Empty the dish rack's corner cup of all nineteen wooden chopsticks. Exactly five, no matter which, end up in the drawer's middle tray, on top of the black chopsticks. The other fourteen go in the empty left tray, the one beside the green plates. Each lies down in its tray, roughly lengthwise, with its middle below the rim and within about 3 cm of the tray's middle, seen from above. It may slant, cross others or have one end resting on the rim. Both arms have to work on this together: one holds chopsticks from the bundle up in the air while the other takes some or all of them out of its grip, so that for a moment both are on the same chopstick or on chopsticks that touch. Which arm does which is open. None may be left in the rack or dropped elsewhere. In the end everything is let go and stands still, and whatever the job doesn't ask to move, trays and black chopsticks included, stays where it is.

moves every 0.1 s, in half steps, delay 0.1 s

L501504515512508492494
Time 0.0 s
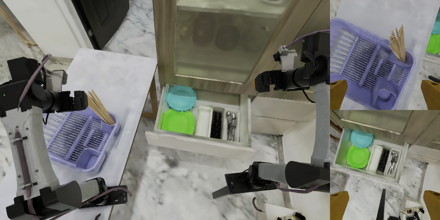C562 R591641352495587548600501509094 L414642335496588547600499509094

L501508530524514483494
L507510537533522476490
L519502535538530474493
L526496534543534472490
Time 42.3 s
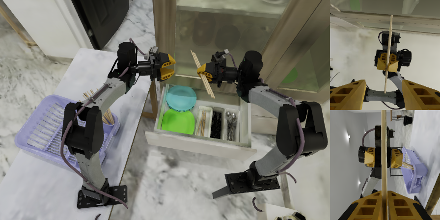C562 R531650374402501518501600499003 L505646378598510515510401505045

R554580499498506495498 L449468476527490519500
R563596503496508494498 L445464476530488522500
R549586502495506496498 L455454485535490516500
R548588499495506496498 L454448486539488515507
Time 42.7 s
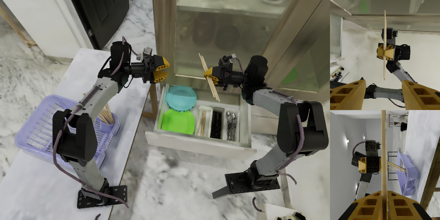C562 R538658376403503523503600501003 L499646374596521518521402502045

R550590498495506496498 L453454484533488519507
R561602502493508495498 L445456481532484523500
R548586497493506495498 L455454489532488517500
R545584494495506496498 L455450489534488517500
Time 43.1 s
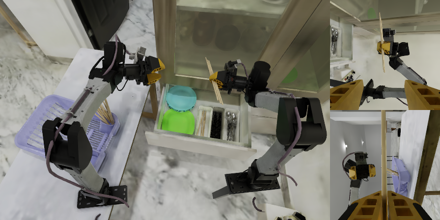C562 R546668379404505529505600500003 L494644370592529525532405495052

R546588492498506495498 L451456483529486520500
R553606495495508496498 L445454481529484524500
R542588491495504496498 L454452486528488517500
R539588489495504496498 L453454488529488520507
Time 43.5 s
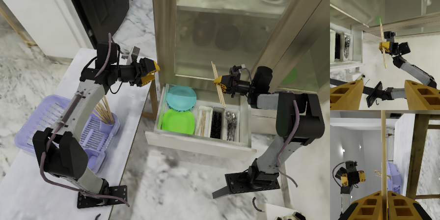C562 R553678381406508534508600499003 L488642367587538531542410491052

R539588487498504495498 L449458487526486521507
R547602490495506496498 L443454482529484524500
R536584486495504496498 L454448486529488520500
R532584484495504496498 L452452486526488521505
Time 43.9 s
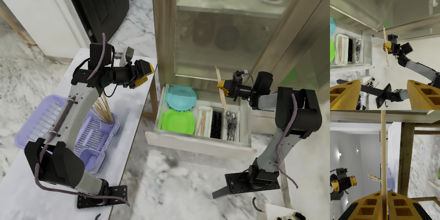C562 R559689383408511538511599499003 L482641364581545538553416488058

R533588487498504495498 L446460483524488522505
R540604492496506494498 L439458481527486525500
R533584491495506496498 L450454485526488521500
R530578494500506494498 L451456483525490523500
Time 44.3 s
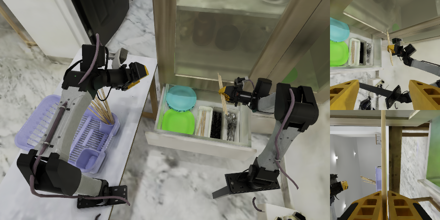C562 R563701382410515540514599496003 L476640360573552544563424486063

R532578500501506492498 L446462479521488523500
R538592502501506492498 L437462475521486528500
R530574499500506494498 L449458482522488521500
R529574498500506494498 L447460482523490524509
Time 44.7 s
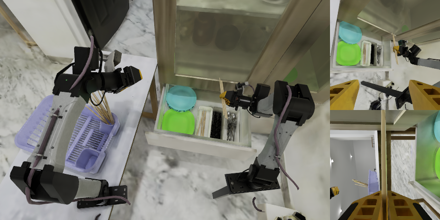C562 R567713383412518543518598495003 L470639356564559549572432486063

R530578501501506492498 L442466478520490525509
R536592501501506492498 L433468474519488529505
R529574496500506494498 L445464481519490522500
R528574494500506494498 L446468479518490524506
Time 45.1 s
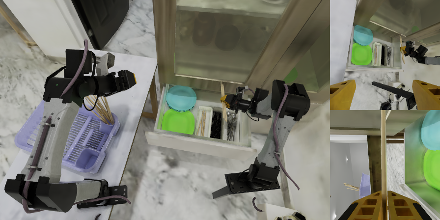C562 R570724385414522546522597494003 L462639352555565553581443487072

R529578496500506494498 L441472475515490527505
R535594499499506491498 L431476469514488531500
R528576494498506493498 L444470478516490525500
R526574493500506494498 L445472476516492525506
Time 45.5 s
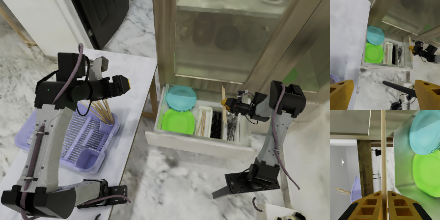C562 R574735387417526549526596493003 L455639348544570556588454489077

R528580494500506494498 L438476472513492528506
R533594493498508493498 L429480466511490532500
R527576487495506496498 L445476476513492527500
R517546485 L440478472513490528506
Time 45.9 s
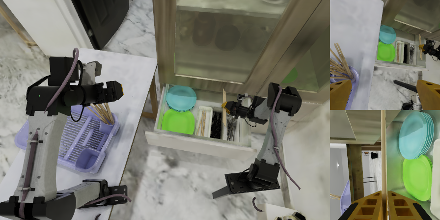C562 R578746388420530552530595492003 L447640344533575557594466491083

R510522487 L434484466509490531506
R507516483 L428488464509488531500
R505518481 L447486475510492525500
R504518478 L456494476505494521506
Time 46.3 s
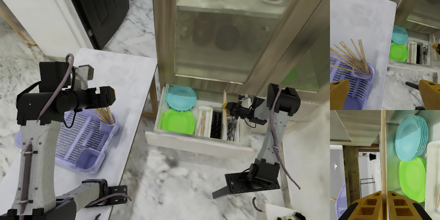C562 R578747389420530552531595494003 L439638340520576561598480493088

R504518478 L458502475501494520506
R504518478 L457502477502492518500
R504518478 L462500477502492516500
R504518478 L467502479501492513500
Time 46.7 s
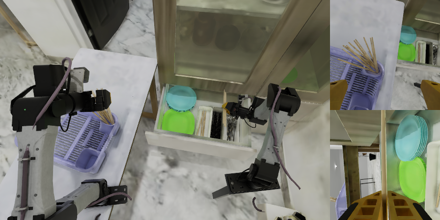C562 R579747389420530552531595494003 L435638337513578562599487495093

R504516480 L469504480499494513500
R498510484 L471504480499494513500
R496502488 L471504480500494511500
R495500490 L474502479500494511500
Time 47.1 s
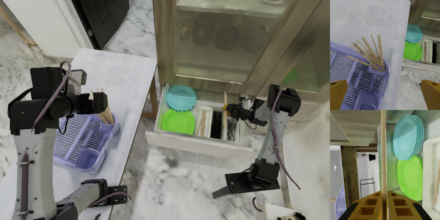C562 R580749388421531552531595492003 L432639336508578562600493496093

R495500490 L479502483502494507500
R495500490 L484500485502494505500
R495500490 L487502489501494503500
R495500490 L488500491
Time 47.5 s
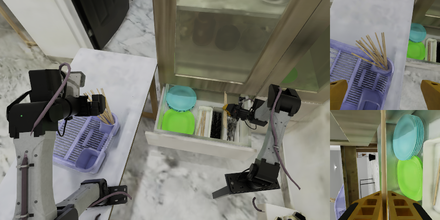C562 R580749388421531552531595492003 L431639335506579562600495496093

R495500490 L488500491
R495500490 L488498491
R497502492 L490498492
R497502492 L490500492
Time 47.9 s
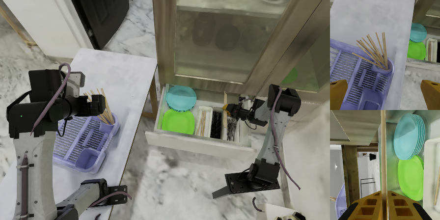C562 R579749387420530552530595493003 L431639335506579561600495497093

R497502492 L490498492
R497502492 L490498492
R497504492 L490498492
R497504492 L490500492
R498504493 L490500492
R498504493 L492498493
R498502493 L492500493
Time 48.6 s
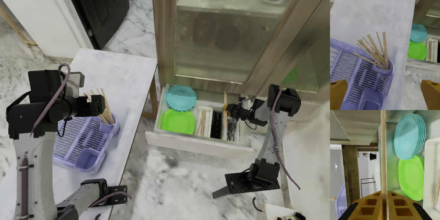C562 R579749387420530552530595493003 L430639334505579562600495497093

R497502492 L492500493
R498502495 L492500493
R497502492 L493498495
R498502493 L493500495
R498502493 L495500496
R496502494 L495500496
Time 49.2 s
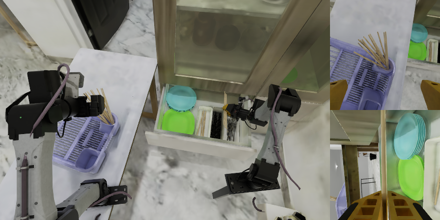C562 R579749387420530552530595492003 L430639334505578562600496498093

R498502495 L495500496
R496502494 L495500496
R496502494 L497500497
R496502494 L497498497
R498502495 L497498497
R498502495
R498502495
R498532493498500495498 L487504512507502494491
R502564490495500490498 L477510525514504486491
R503588493496500483498 L477514536520510482495
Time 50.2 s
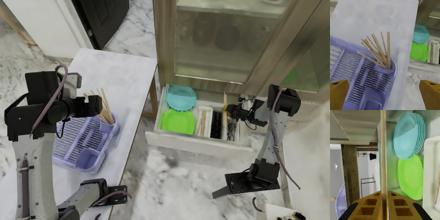C562 R579753385419531550530595490003 L426640336503576565600495501085

R509566505502500484498 L496512526515516482500
R513560516506500474498 L501510526516520481489
R514566520505500470498 L497508535522520476490
R512578518503500465498 L491510539525520475495
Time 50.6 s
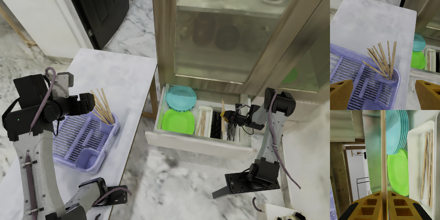C562 R579765383422538549537592488003 L420643341511569572599487498075

R511586511498500456498 L490518548527522470490
R506588511497500447498 L485522556531526465490
R504584517497498441498 L481528561530526460485
R506582517495498440498 L483530560531528458490
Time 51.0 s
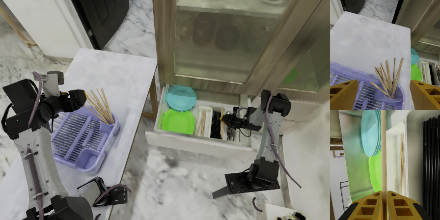C562 R580778382431556547555582484003 L413646350522553582597477490060

R509574516494498438498 L499540547529528460488
R511568515494500438498 L511556532525526458493
R511560517494500438498 L531566510513520466500
R512556518492502437498 L540568492501516470500
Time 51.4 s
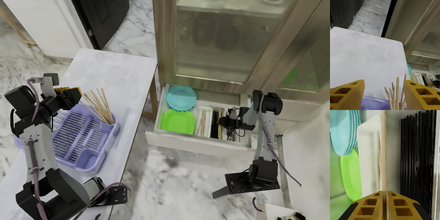C562 R579789381448574542576563482003 L410655358535535587592468476048

R514552518492502437498 L543562484497510480500
R516550519492502437498 L541556484499508487500
R518546520495502440498 L539550483499506491500
R519538518496504445498 L537538487501506492500
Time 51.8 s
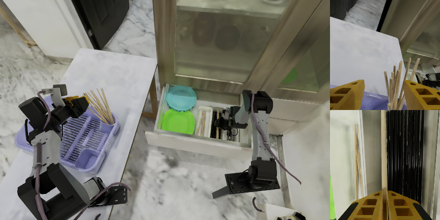C562 R579797381470588536590539481003 L414667355539534585589462475048

R519530518497504452498 L532528489502506494500
R518516520500504466498 L524516492500504494500
R515510521503504471498 L521512495
R512510520502504473498 L519508496
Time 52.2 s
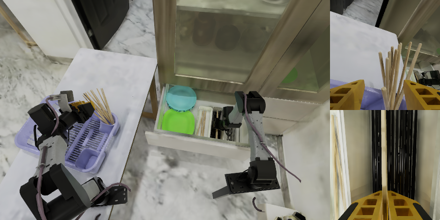C562 R580801381485593534595523480003 L417671354540533585588460474048

R508510518501502475498 L519510496
R504510517500502477498 L519512496
R506508517500502478498 L517510496
R505506519502502479498 L517510496
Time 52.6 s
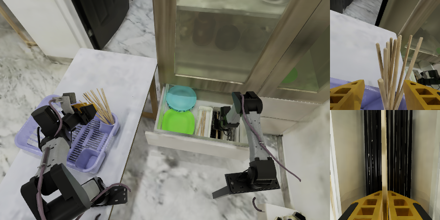C562 R581803381493595531597514480003 L418674353540533585588460474048

R505506521504502480498 L517510496
R503502520505502482498 L515504499
R502500518503502486498 L513498501
R502498518504504489498 L510494502
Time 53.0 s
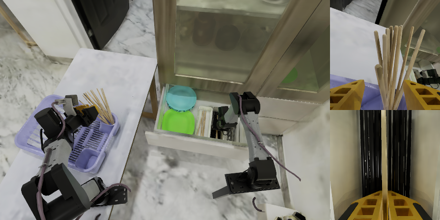C562 R581804381498595531598508480003 L419676352540533585588460474048

R501496520505504491498 L510494502
R502496518505502493498 L511494500
R499496519505502493498 L511494500
R499496519505502493498 L511494500
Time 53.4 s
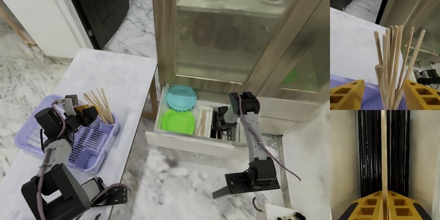C562 R581804381499595531598507480003 L419676352540533585588460474048

R499496519505502493498 L510494502
R499496519505502493498 L510494502
R499496519505502493498 L508496501
R499496519505502493498 L506496500
R499496519505502493498 L506496500
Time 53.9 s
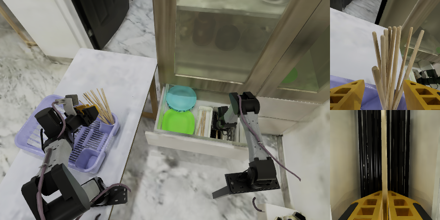C562 R581804382499595531598507480003 L419676352541533585588460474048

R499496514504502495498 L506496500
R502496507 L506496500
R503498503 L506496500
L506496500
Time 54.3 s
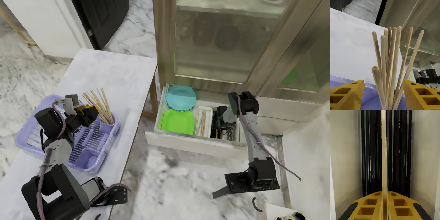C562 R581804383501595532598505481003 L419676353541533585588460474048

L506496500
L504498500
L503498499
hold
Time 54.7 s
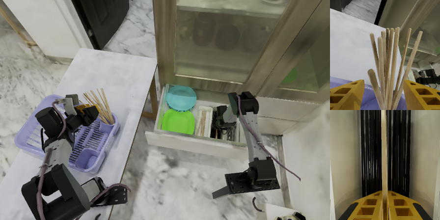C562 R581804383502595532598505481003 L420676353541533585587459473048

hold
hold
hold
hold
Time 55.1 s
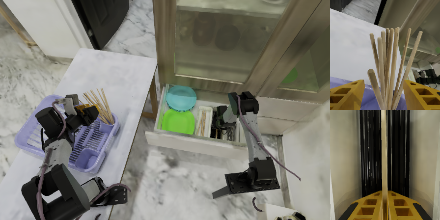C562 R581804383502595532598505480003 L420675353541533585587459473048

R499498502500500500514 L504500501500502500485
R499498502500500500510 L503502503500500500485
R499498502500500500506 L503502503500500500460
L501502503500500500466
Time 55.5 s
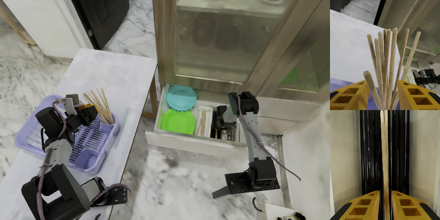C562 R581804383502595532598505480013 L420675353542532585587460472010

L500504500500500500490
L500504500
L500506500
L500506500
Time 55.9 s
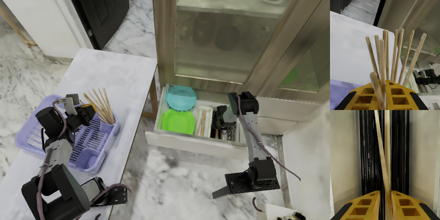C562 R581804383502595532598505480013 L420675353542532585587460472003

R498484516504500500500 L495482507501500503498
R497468529508500501500 L490460513505500504498
R497440529506500500500 L484424519507500505498
R498412527506500500500 L475392525507500505498
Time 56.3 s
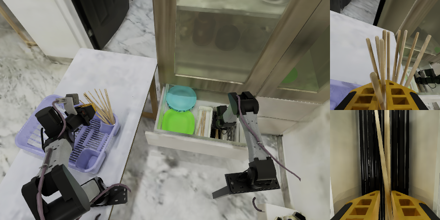C562 R581802383502595532598505479013 L420671354542533584587459473003

R496388526508500501500 L468368526510500506498
R497384525508500501500 L466362527512500509498
R495384507506498513500 L471368525504500500498
R492384493505496526500 L478376524500500489498
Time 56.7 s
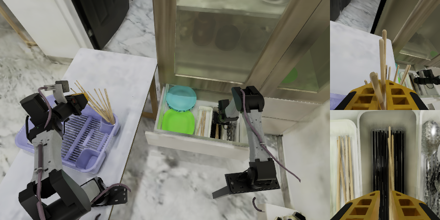C562 R581787387502594535598506480013 L417653357543532584586458472003

R487388489505494536507 L492412521492502477498
R487392489506492545507 L502446516484502470498
R488416491506492539500 L506470513485500473498
R484416487506490541505 L508472514486500471498
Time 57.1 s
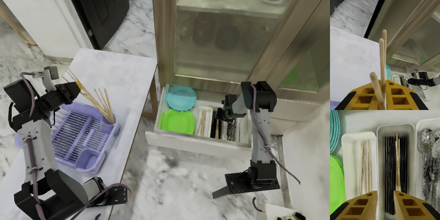C562 R580771386486592537595523480019 L418643358547532582581447474003

R479412481507488543505 L512468513483500467498
R482418485506488539500 L514470514484502470498
R483410489510488540505 L520470514482504469498
R480404486509486542505 L525470514481504467498
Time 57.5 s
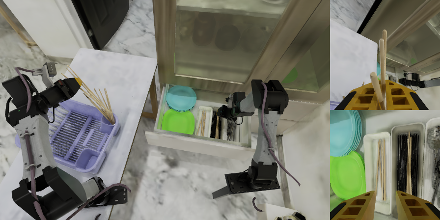C562 R578761384469587537590540482026 L420640359552532579571433480003

R481414482509488538500 L522472515484504470498
R481408488511488539505 L528474515484506470498
R477402482510486540505 L537476516482508469498
R478406481511488539500 L539478515481510471498
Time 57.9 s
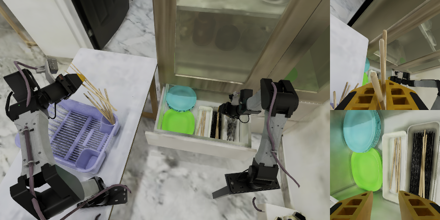C562 R576750382452580536582556484033 L426638361560530575560421484003

R474398484513488539505 L551480518480512473498
R471396480510486540505 L560482521483516476498
R470394478510486540500 L569484522483518476498
R469390480513486539505 L572488526485520479498
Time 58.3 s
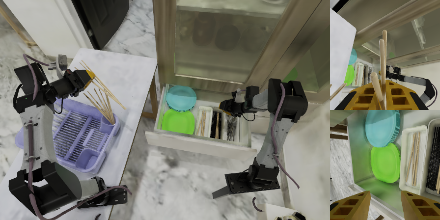C562 R573736380438570536571569487037 L436637362570528566548413487003

R467390479511486539505 L577488528486520480498
R466390476511486539500 L581488529488522482498
R477416482512490530500 L553490523491514486498
R476414484511490528505 L553492523490514487498
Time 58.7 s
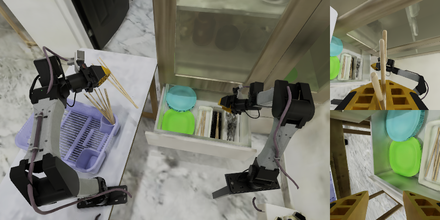C562 R567722378425558533559581492043 L450637365580525554537408487003

R474410479506490528505 L561492526490516487498
R469398480507488531500 L579496529489522485498
R476412491511490526500 L555496524490514487498
R472410494513492527500 L555496524489514489498
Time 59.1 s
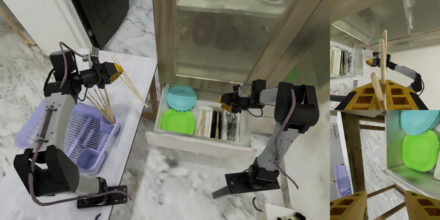C562 R564713375419551530551586491047 L461638367586522545531406488003

R469402492511490526500 L563494526490514487498
R462388487508488529500 L579498529490520487498
R466406493510490523500 L556500522487514489498
R467404498514490525508 L555502524487512489498
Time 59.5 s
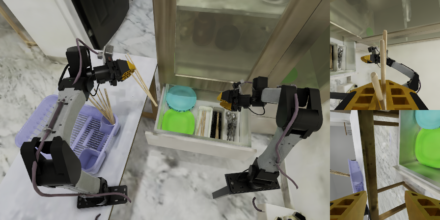C562 R560702373414543527543590493047 L472639370591519536524404489003

R464398493509490527508 L563498526492514488498
R459386489507488531500 L579504529487518489498
R469402492510490525500 L559506525487512490498
R469402490509490527500 L556506526487512490498
